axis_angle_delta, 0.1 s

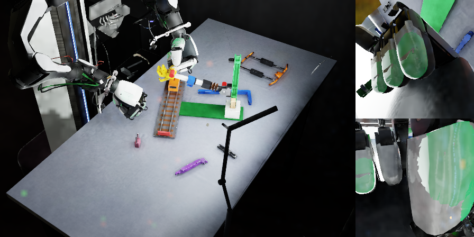R 252 -60 13, -12 49 -86, -96 -26 -1, 22, tips 34 95 72, 35 48 77, 22 75 8, 38 73 -4, 53 71 -16. L 378 63 196, 66 -74 12, 42 23 -88, 12, tips 28 -91 77, 26 -52 78, 19 -74 16, 36 -73 4, 52 -73 -7. Camera 999 -866 1044, -40 59 -70, 83 56 0

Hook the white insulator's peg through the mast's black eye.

right position: 0.1 -0.1 1.0; gripper: 0.9; thumb: 0.0 0.0 0.0
left gripper: 0.0; thumb: 0.0 0.0 0.0
